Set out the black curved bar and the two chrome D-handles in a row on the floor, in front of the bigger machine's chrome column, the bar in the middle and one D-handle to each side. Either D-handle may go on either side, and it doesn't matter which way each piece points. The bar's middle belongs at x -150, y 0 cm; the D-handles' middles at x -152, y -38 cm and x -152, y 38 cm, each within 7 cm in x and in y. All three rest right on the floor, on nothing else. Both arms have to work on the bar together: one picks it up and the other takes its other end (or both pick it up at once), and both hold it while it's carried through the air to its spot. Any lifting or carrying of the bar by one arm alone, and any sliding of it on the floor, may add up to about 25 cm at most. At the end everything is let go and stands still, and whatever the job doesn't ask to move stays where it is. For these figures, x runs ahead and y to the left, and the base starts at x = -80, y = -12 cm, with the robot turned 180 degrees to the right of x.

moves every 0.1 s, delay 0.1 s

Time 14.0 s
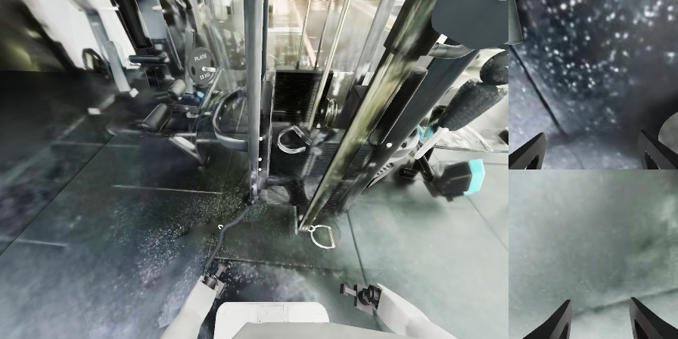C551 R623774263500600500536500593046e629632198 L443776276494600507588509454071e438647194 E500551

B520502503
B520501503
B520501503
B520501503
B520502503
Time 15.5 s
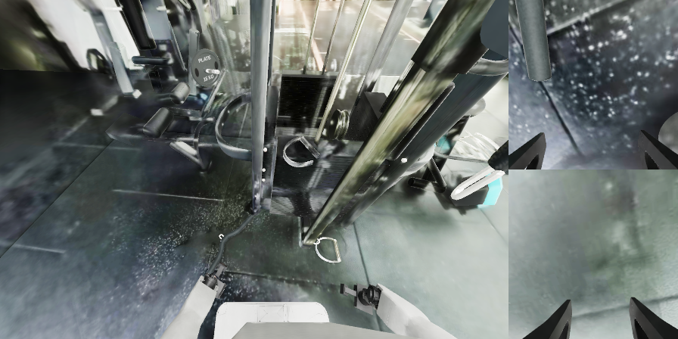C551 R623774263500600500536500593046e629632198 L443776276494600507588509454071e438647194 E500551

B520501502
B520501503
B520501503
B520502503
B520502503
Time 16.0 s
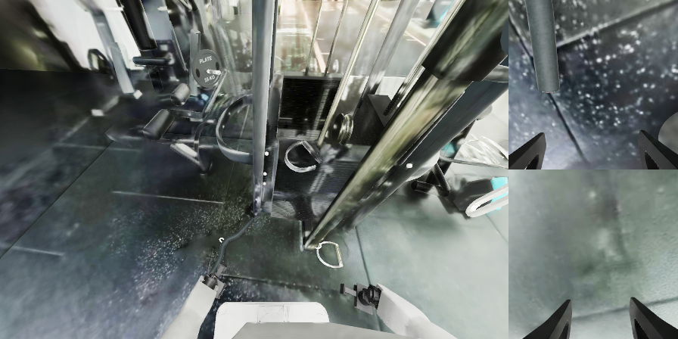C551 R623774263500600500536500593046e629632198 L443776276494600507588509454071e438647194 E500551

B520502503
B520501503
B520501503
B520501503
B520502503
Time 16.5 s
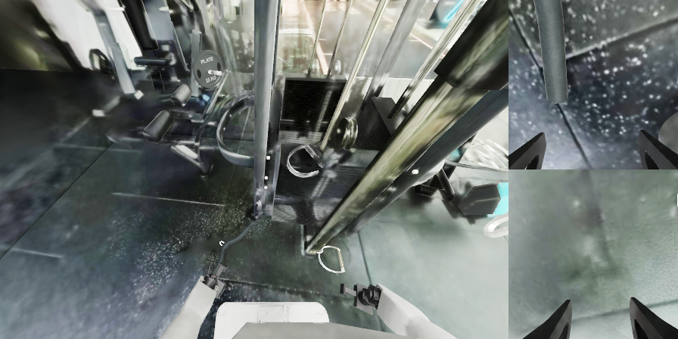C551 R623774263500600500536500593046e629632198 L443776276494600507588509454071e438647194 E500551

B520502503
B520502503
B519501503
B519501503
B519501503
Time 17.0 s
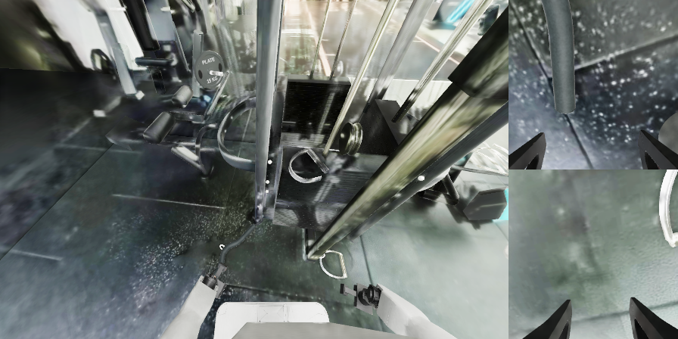C551 R623774263500600500536500593046e629632198 L443776276494600507588509454071e438647194 E500551

B520502503
B520502503
B520502503
B520502502
B520501502
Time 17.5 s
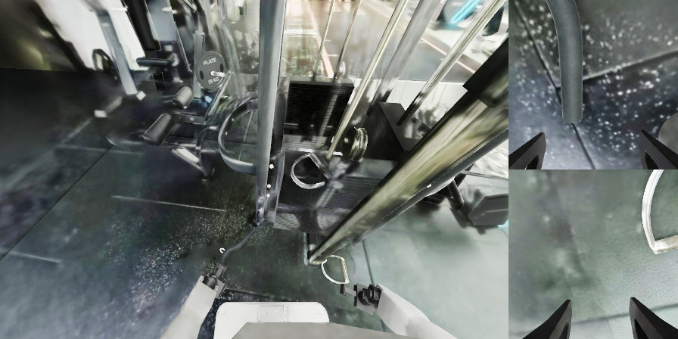C551 R623774263500600500536500593046e629632198 L443776276494600507588509454071e438647194 E500551

B520501503
B520501503
B520501503
B520502503
B520502503
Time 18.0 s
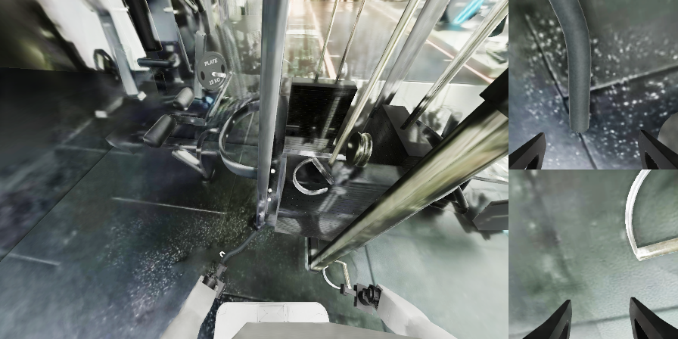C551 R623774263500600500536500593046e629632198 L443776276494600507588509454071e438647194 E500551

B520502503
B520502503
B520501503
B515501502
B510501501
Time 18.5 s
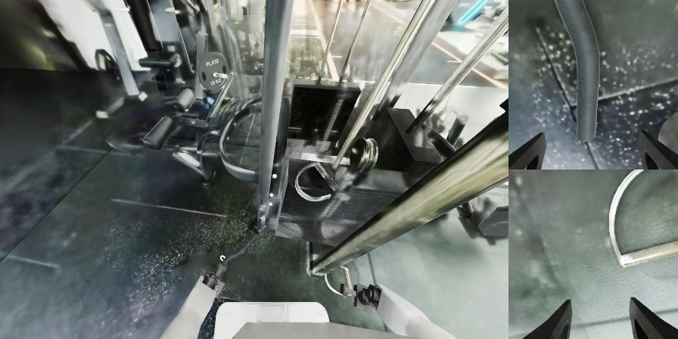C551 R623774263500600500536500593046e629632197 L443776276494600507588509454071e438647194 E500551

B505501500
hold
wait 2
R498510503 L499509501
R496521506 L498519501
R491534512 L497532502
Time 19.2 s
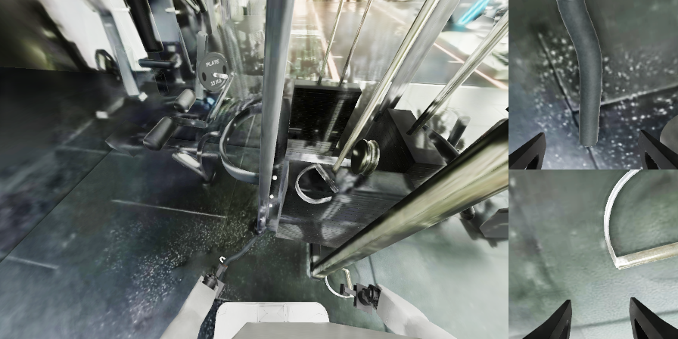C551 R624777263501600499536500593046e624635202 L442780276494600507588509454071e440647198 E500551

R486542517500499501500 L498539505
R487542518 L498542507
R489528516 L501524508
R492523514 L500520509
R493521511 L500516509
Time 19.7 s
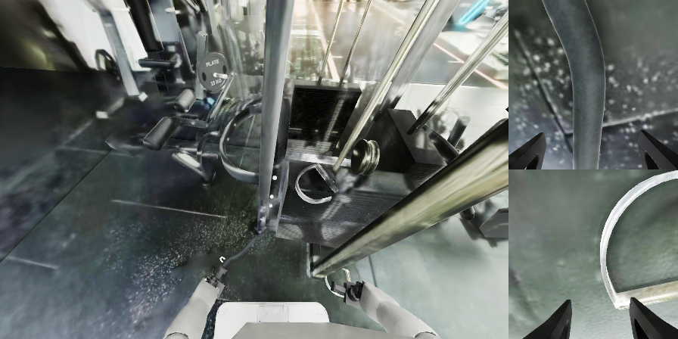C551 R618794269499600500534500594046e607645218 L441796278495599509588509454071e447651214 E500551

R499527505 L497523502
R494531510 L499526508
R494530508 L501527506
R493525506 L500523503
R496521505 L499520501
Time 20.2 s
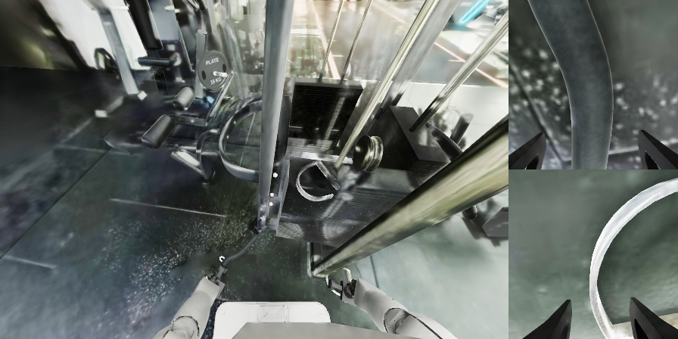C551 R617799272499600500535500594046e596646231 L440800278494600507589509455071e451649223 E500551

R501520500 L499518501
R503514499 L499512502
R502507498 L499507499
R501503499 L499503498
R499502500 L499502497
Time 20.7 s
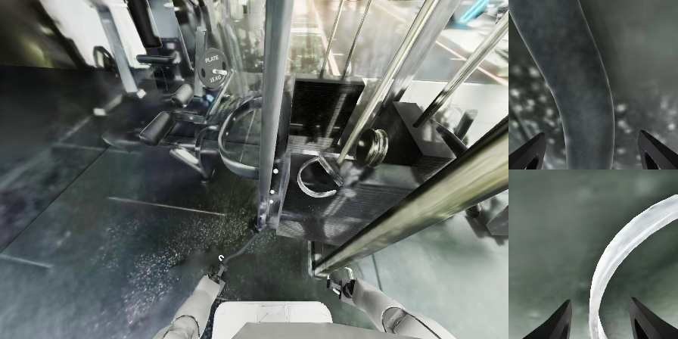C551 R617800271499600500535500594046e596646231 L441799280495600508589509455071e451650223 E500551

L499502497
R501501498 L499502498
R501501499 L499502498
Re499501503
hold
R498502500
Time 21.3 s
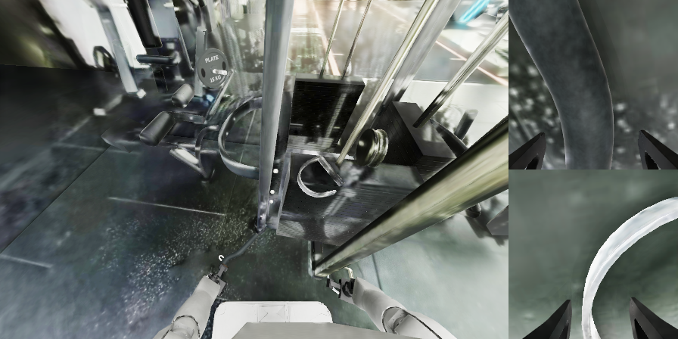C551 R618799272500600501535500594046e596646231 L441799280494600508589509454071e451650223 E500551

R499502499
hold
hold
hold
R500501500500500501460 L500501500500500500460
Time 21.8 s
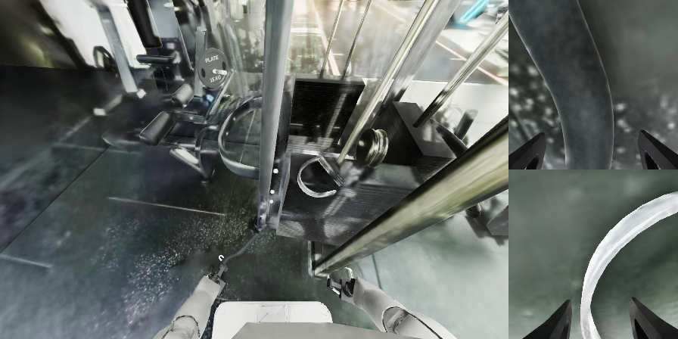C551 R618799272500600500535500594046e596646231 L441799280494600508589509454071e450650223 E500551

R500501500500500501460 L500501500500500500460
R501501500500500500470 L500502499500500500460
R501501502501500500490 L504502497499500499464
R500502501501500500492 L503502499500500500466
R500502501500500500492 L502502499500500499466
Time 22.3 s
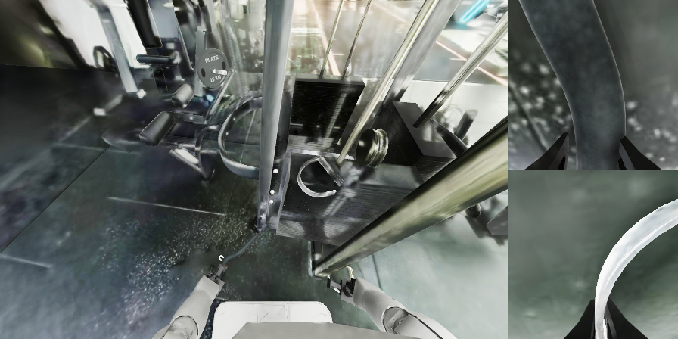C551 R618799272499600500535501594009e596646231 L439799280493599509588511454035e450650223 E500551

R500501501500500500492 L502502499499500499466
R501502498 L502502499
R501502499 L502501500
L502501500
L502502499
L501501500
R501502499 L501501500
L502501500
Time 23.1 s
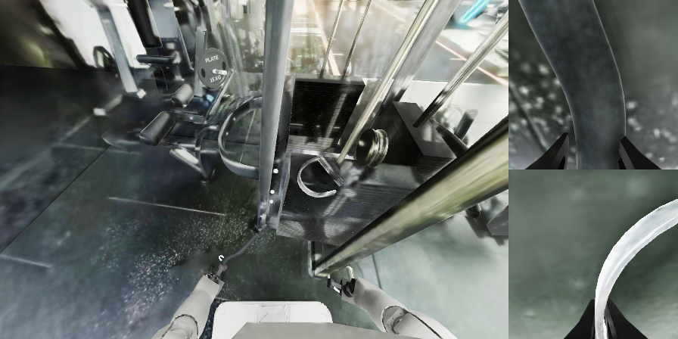C551 R618799272498600500535501594009e596646232 L439799280493599508588510454035e450650223 E500551

R500502498e502502496 L501502500
Re502502496
hold
hold
hold
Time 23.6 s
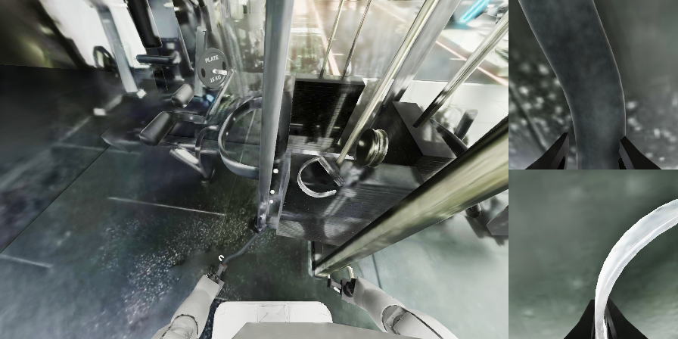C551 R618799272499600500535501594009e597646231 L439799280493599508588510454035e450650223 E500551

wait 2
R502496497 L500499500500501501490
R502494495
R504489489 L499498498499502501490
R518491476 L497496499499504502490
R526494469 L494494500499506503490
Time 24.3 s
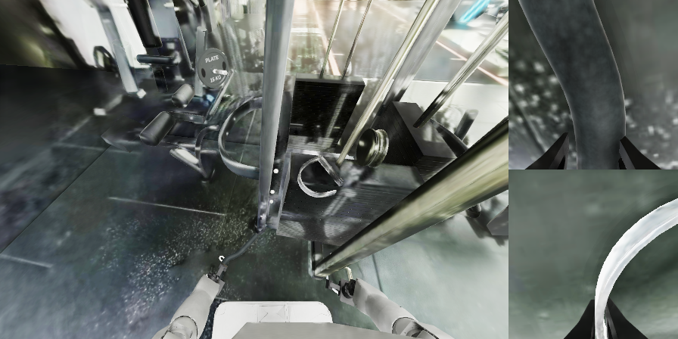C551 R616796269498600500534501594009e603645221 L440798279494600505588507453036e449650221 E500551

R523499468 L491493504500506503490
R520498467500504500492 L489493508501505503490
R517497470500507500492 L488492510501506504490
R515496475500506500492 L487493510501505505490
R518495473500509500492 L487495511502508504490
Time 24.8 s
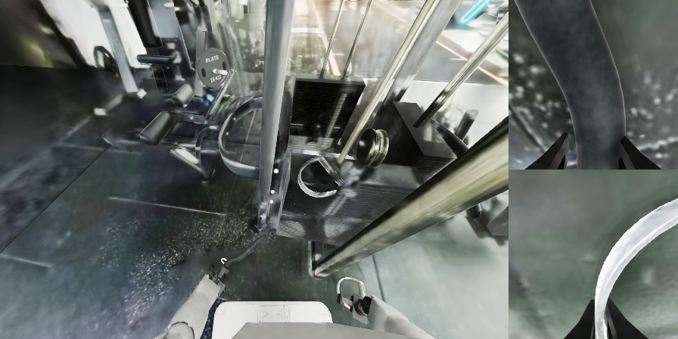C551 R626795251499600498541502591009e611642208 L441796277494600502584506446036e446650218 E500551

R520493473501512500492 L487496511503512503490
R518494474500511500492 L487497510502512502490
R518495470500511500492 L486497512503512502490
R518494466500514500492 L485497516504514503490
R514495473500511500492 L486497517503512503490
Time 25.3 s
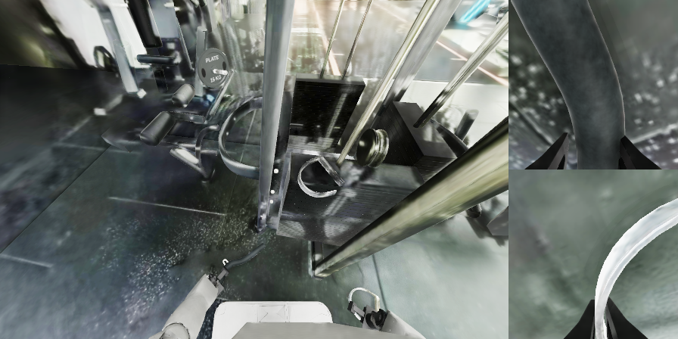C551 R634792240499600501561500579009e616639197 L439796276493600503572507431036e443649217 E500551

R516495472499510500492 L487497518503512502490
R517494471500513500492 L487497519504515502490
R514494479500511500492 L488496517503513501490
R516495476500511500492 L489497517503512501490
R518496472500513501492 L489498519504515502490
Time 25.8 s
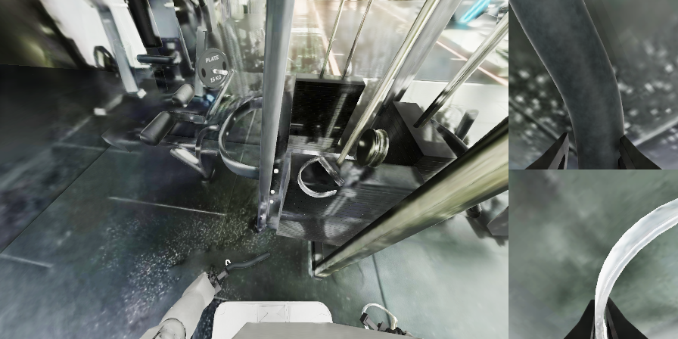C551 R641790226499600500576501565009e617637188 L437796278495600504558506419036e439648220 E500551

R514497480500510500492 L490498518504513502490
R510505477500509500492 L491499517503510500490
R508510480500510501492 L492500517503511500490
R509509485500509500492 L493500516503510500490
R503511495500504500492 L494501513503506500490
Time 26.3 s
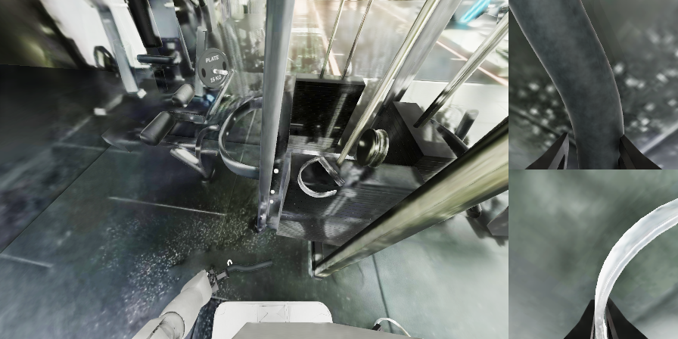C551 R647792212500600498587501550009e615637186 L435796282496600506541507409036e438647224 E500551

R500513505 L494502511503503500490
R501512511 L495501512503502500490
R502510509 L496501511503501500490
R502509506 L497501511503501500490
R502506503 L497501510503501500490
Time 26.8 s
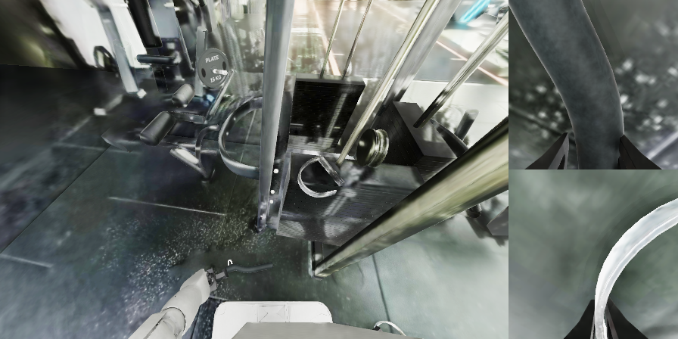C551 R647797214499600500587501549009e611641195 L434797283498600507538507408036e439647227 E500551

R501505503 L497500510503501501490
R502506503 L498500510503501501490
R502508504 L498501509
R500506508 L498500509
R499503511 L499500509
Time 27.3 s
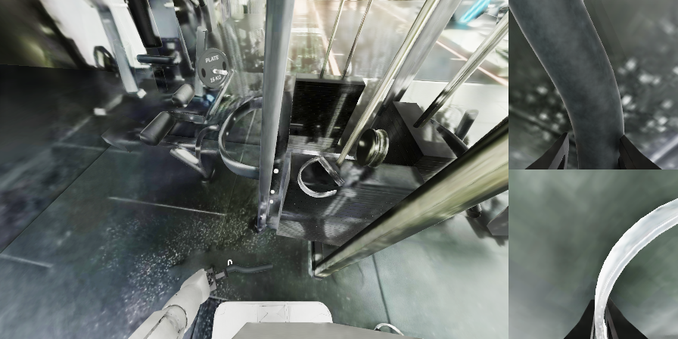C551 R648799212500600499587501549009e607644204 L433798283498600507537508408036e440647228 E500551

R498501508e498502510 L499499508
R498501505 L499499508
R498501501e500501505 L497500506
R498501501e500501505 L498500505
R497502500e501501504 L498500504
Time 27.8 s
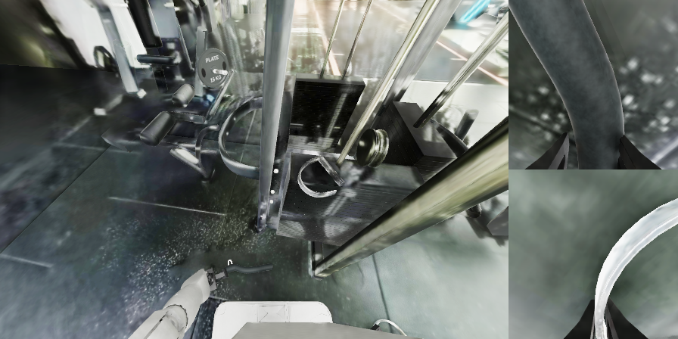C551 R648799215500600500587500549009e605645208 L433798284497600508536509407036e440647229 E500551

R498502500 L498500503
L498500503
R501500502e502500500 L499500502
R501500502e503500499 L500501502
R499501503e502500502 L501501502
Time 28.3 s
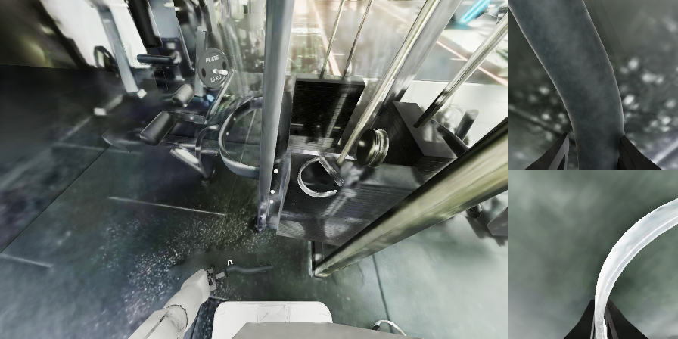C551 R648799216499600501587500550009e605645208 L433798284497600508536509407036e440647229 E500551

R500501497
R501501498
R501501499e503500503
R501501498
R501501498
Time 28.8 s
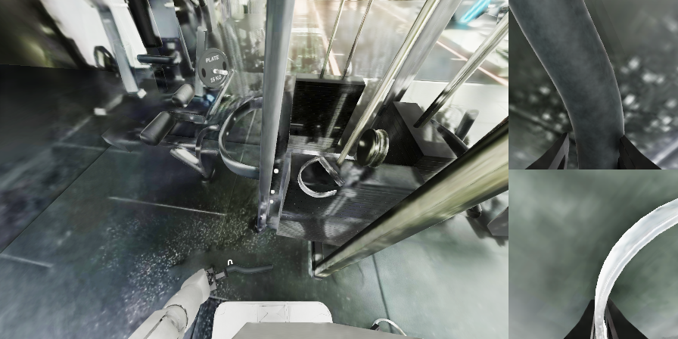C551 R648799215499600501587500550009e605645208 L433798284497600508536509407036e440647229 E500551

R502501500
hold
Re502500499
R500501503e503500497
R502500503
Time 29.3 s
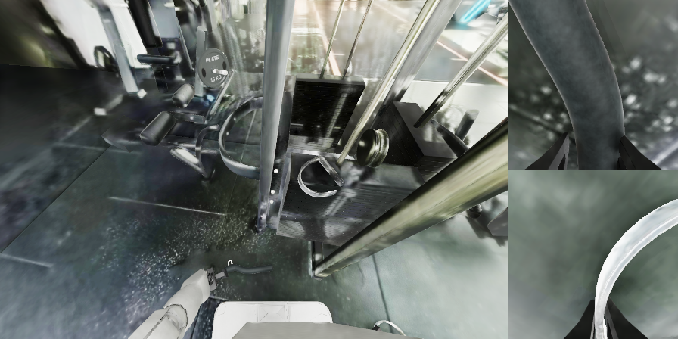C551 R648799214499600500587501549009e605645209 L433798284497600508536509407035e440647229 E500551

R503500502
R500501502e499502503
hold
hold
hold
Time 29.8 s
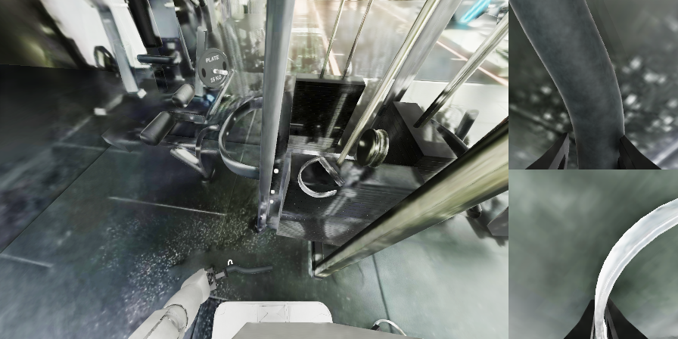C551 R649799215500600500587500550009e605645209 L433798284497600509536509407035e440647229 E500551

hold
hold
R500501500500500501540 L500501500500500499538
R500501500500500500540 L500501500500500499538
R501501500500500500540e501501497 L499501500500501500532
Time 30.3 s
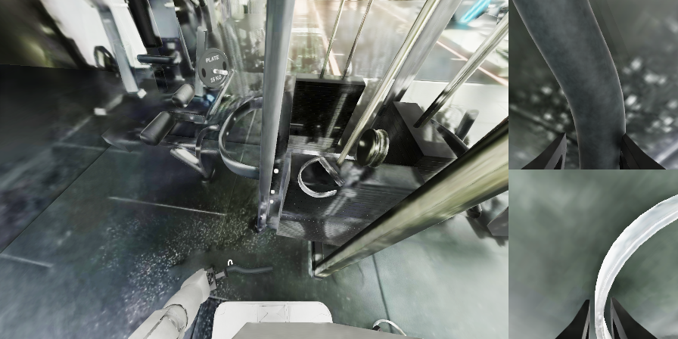C551 R650799213500600499587500549037e605645209 L433797285498600509537509407060e440647229 E500551

R498501504501500501535 L499502497499501500512
R502500500500500500522 L499502495
R502501499500500499510 L500502497
L499502497
R499501498
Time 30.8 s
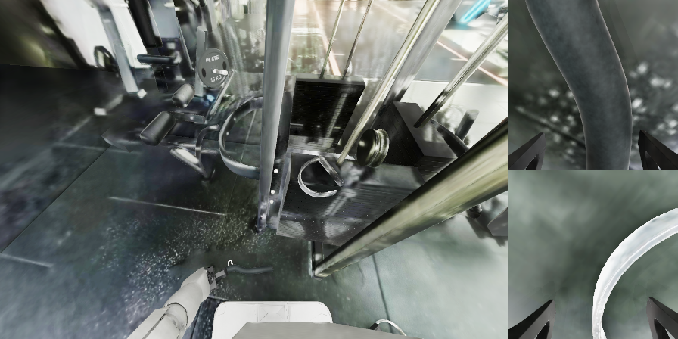C551 R648799216499600501587500550072e606645208 L433797286498600509536509407071e440647229 E500551

R500501498
R500501498e498502502
R502498497 L500492498
R498493499 L500492499
R498488495 L499487498
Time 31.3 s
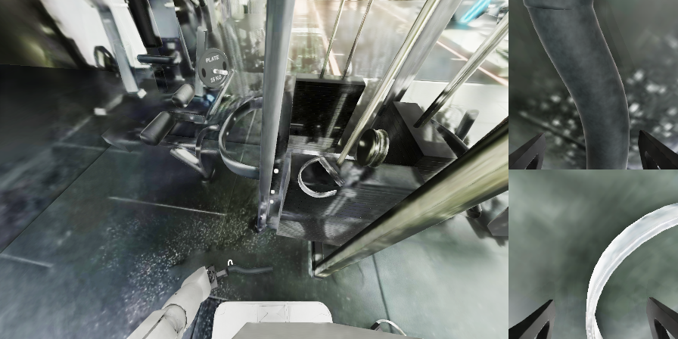C551 R647798218499600502587499549072e608643203 L437795288500599510535510407071e437647226 E500551

R502488490 L493493494
R507483493 L496484493
R505481499 L498484494
R500475506 L507473496
R502479501 L499483494
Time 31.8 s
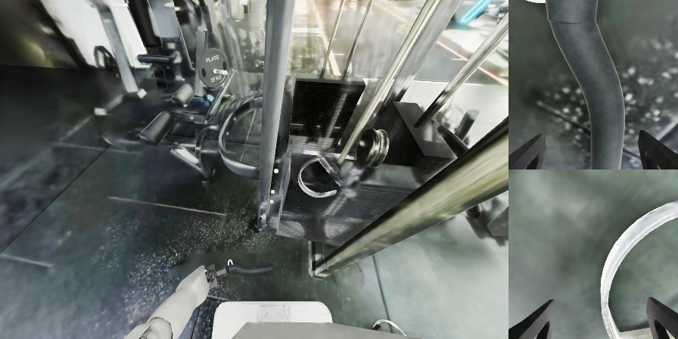C551 R646790216499600501587500549072e615636184 L437786286498600509536509407071e428645217 E500551

R491479506 L516480495501504499500
R480477514 L531475494500507499500
R464482528 L554472500501509496500
R461490532 L556479498501509496500
R458494535 L558482498501509496500
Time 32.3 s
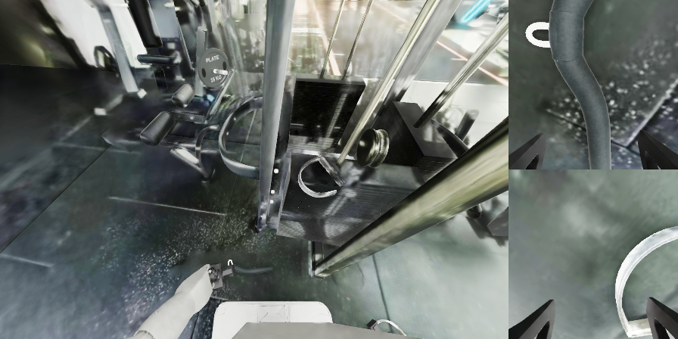C551 R635782221500600499587501549072e618631174 L452774286503599510526509404071e421643210 E500551

R455495537 L558482499501509496500
R460495537 L553483501501507496500
R466494535 L548484502501506497500
R477495527 L536488502501505498500
R485496522 L526491503501504498500
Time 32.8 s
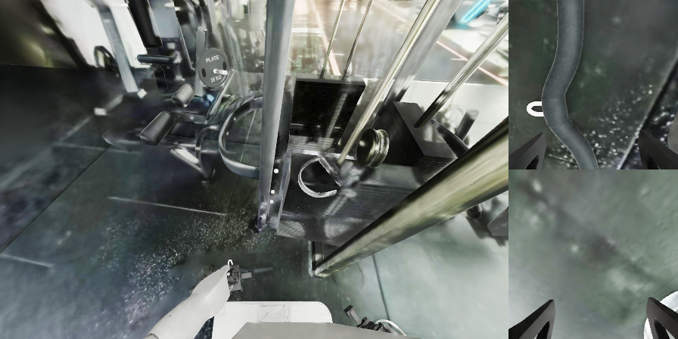C551 R613780234498600499587502549072e612634174 L477767283510599510514508401071e424644208 E500551

R496498514 L513495504
R504498510 L503498504
R507498507 L499500504
R507498507 L500500502
R508498506 L500500502
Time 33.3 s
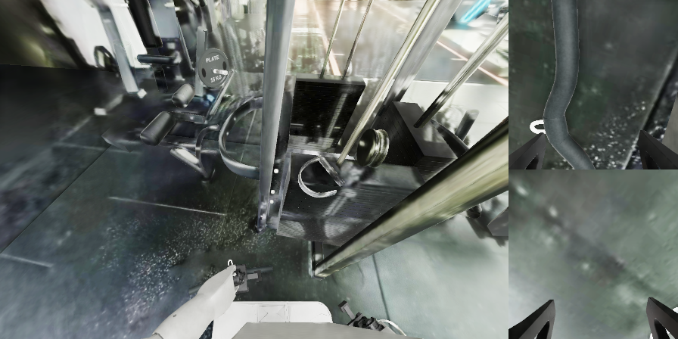C551 R610780236498600500587502549072e610635175 L481766283512599510512508401071e425644209 E500551

R508498506 L499500502
R506499504
R503500502
hold
hold
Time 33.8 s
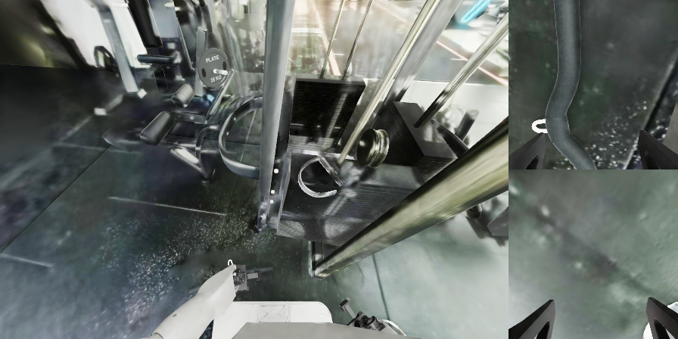C551 R612779237500600500587500550072e610635175 L481765284511599510512508401071e425644209 E500551

hold
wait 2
B502506504
B502511508
B502516512
B502519513
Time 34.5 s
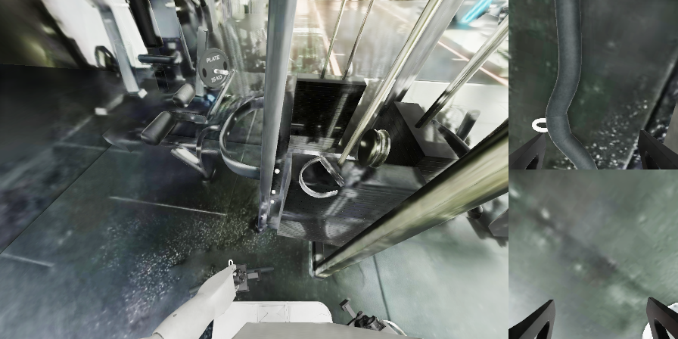C551 R612779237500600501587500550072e610636175 L482765284512599510512509401071e425644209 E500551

B502520513
B502520513
B501520513
B501520513
B501520513
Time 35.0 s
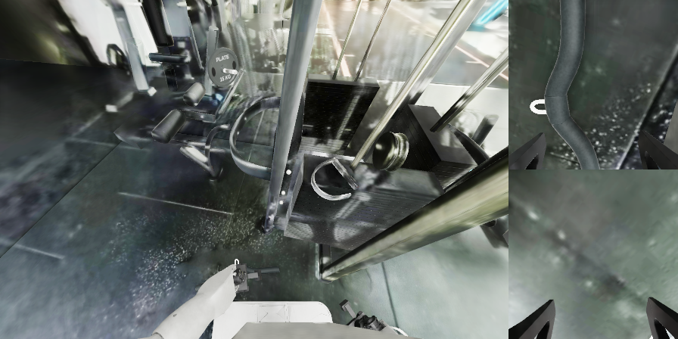C551 R612779237500600501587500549072e610636175 L482765284512599510512509401071e425644209 E500551

B501520513
B501520513
B501520513
B501520513
B501520513
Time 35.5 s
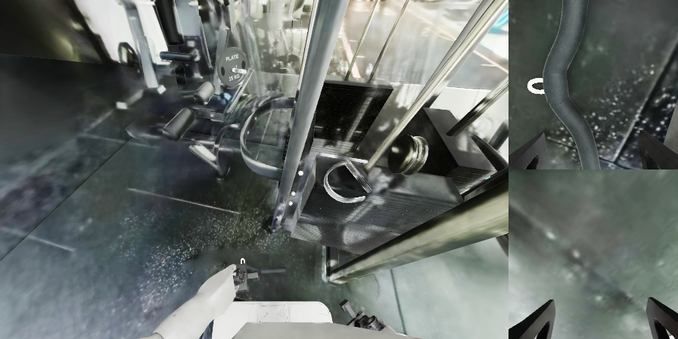C551 R612779237500600501587500549072e610636175 L481765284512599510512509401071e425644209 E500551

B500520513
B500520512
B500520512
B501520513
B501520513
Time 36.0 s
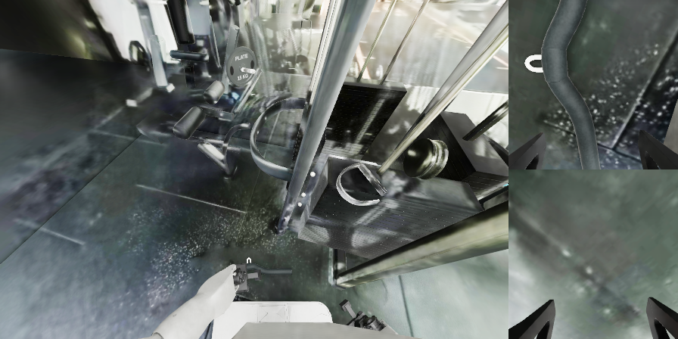C551 R612779237500600501587500549072e610636175 L481765284511599510512509401071e425644209 E500551

B502520514
B502519514
B503519515
B503519516
B503519516
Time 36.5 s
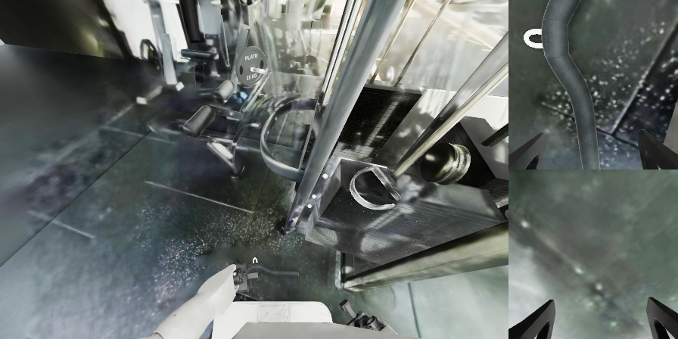C551 R612779237500600501587500549072e610636175 L481765284511599510512509401071e425644209 E500551

B503519515
B503519515
B503519515
B503519515
B503519516
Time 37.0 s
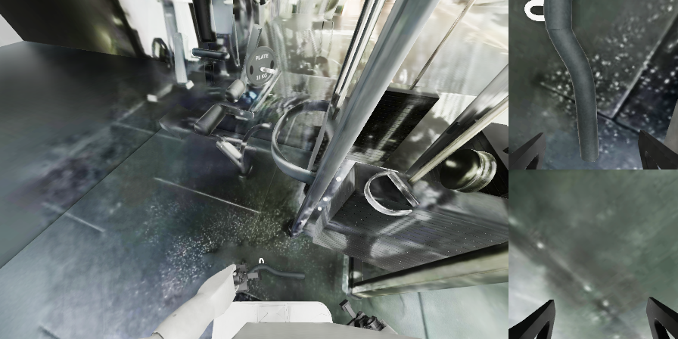C551 R612779237500600501587500549072e610636175 L481765284511599510512509401071e425644209 E500551

B503519516
B503519515
B503519515
B503520515
B504520515
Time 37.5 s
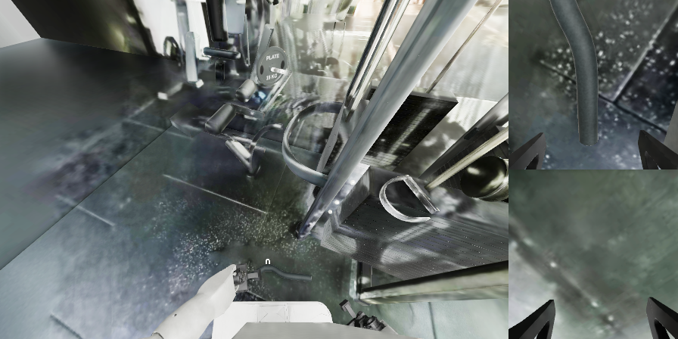C551 R612779237500600501587500549072e610636175 L481765284511599510512509401071e425644209 E500551

B504520516
B503515511
B501509506
B500505503
hold
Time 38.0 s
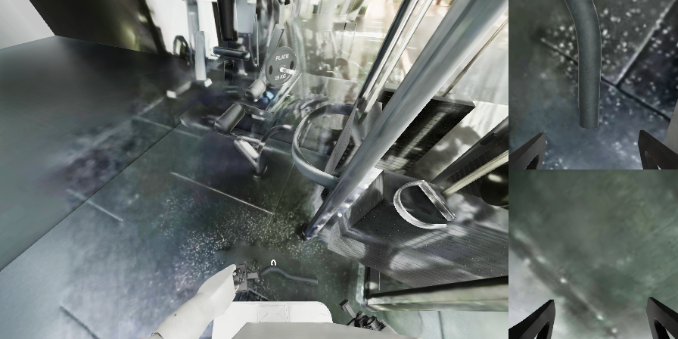C551 R612779237500600501587500550072e610636175 L481765284511599510512509401071e425644209 E500551

hold
hold
R499502509500497501500
R499502519500494501500
R497502537502490500500
R500501551503487499500
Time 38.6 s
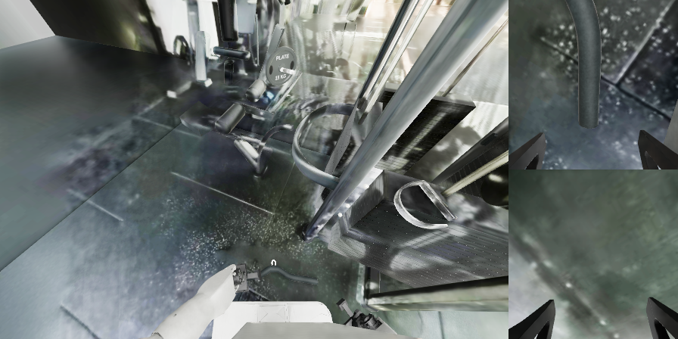C551 R609780242498600500583501556072e611637180 L481765284511599510512509401071e425644209 E500551

R499501561503484499500
R496501567503482500500
R487500567504481500500
R480499565504480499500
R468493553504479500500
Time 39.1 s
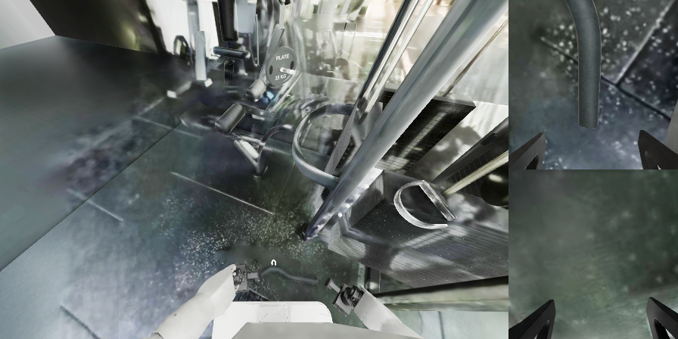C551 R603781269499600504560497580072e613641198 L481765284511599510512509401071e425644209 E500551

R460488544503479500500
R452480530503480500500
R450475516503482500500
R456474507502484500500
R462476503502485500500
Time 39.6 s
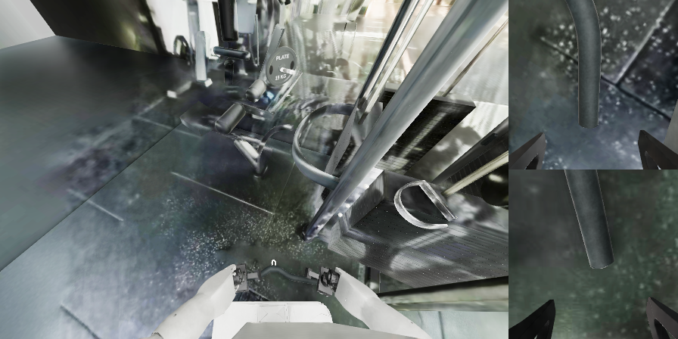C551 R578771282496600508529493596072e613642207 L481765284511599510512509401071e425644209 E500551

R472482504502488500500
R481487504501491500500
R492493506501496499500
R500497505
R502500502
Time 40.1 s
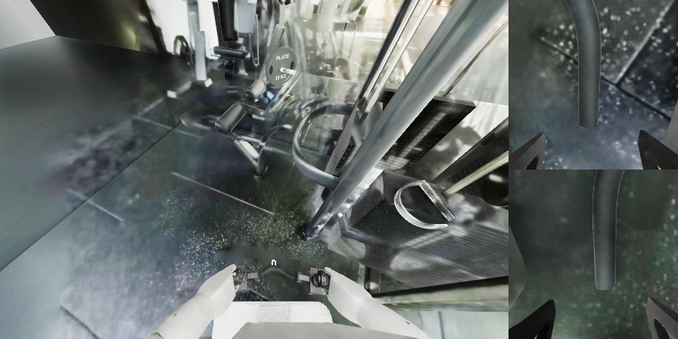C551 R569765281496600509516492598072e616641207 L481765284511599510512509401071e425644209 E500551

R502501501
R502501500
R502501500
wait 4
R501511503 L499511502500501501500
R501521505500499500500 L498522503
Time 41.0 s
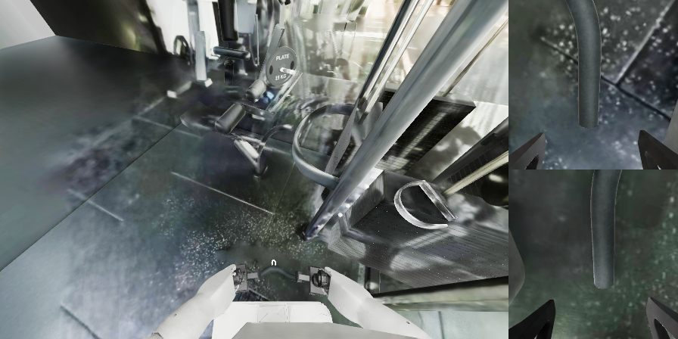C551 R570766282496600509516492598072e614641208 L480766284511599510512508401071e427645211 E500551

R502534510500498499500 L496534507500501502500
R496540512500497500500 L501540508
R493544513500497500500 L503544508500501501500
R493544514 L505544509500502501500
R494539512 L505539508
